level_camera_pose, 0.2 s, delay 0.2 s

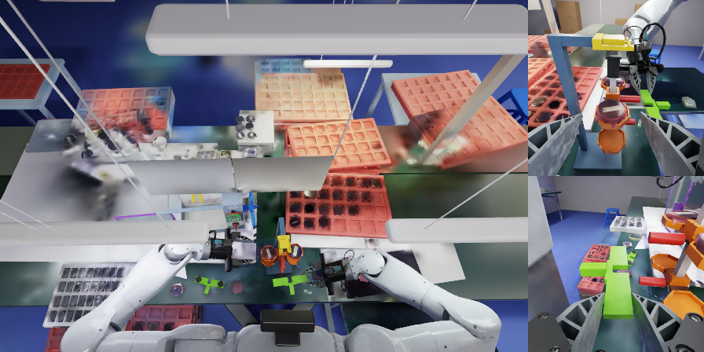R 157 1094 196, -91 41 -11, -14 -5 99, 26. L -30 999 268, 91 40 7, 9 -3 -100, 61. Camera 1284, 1 87 49, 100 -1 0
R539774299409541489486495599026 L493750317591540507509497400061

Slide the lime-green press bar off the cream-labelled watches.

R541793304410542488485495599000
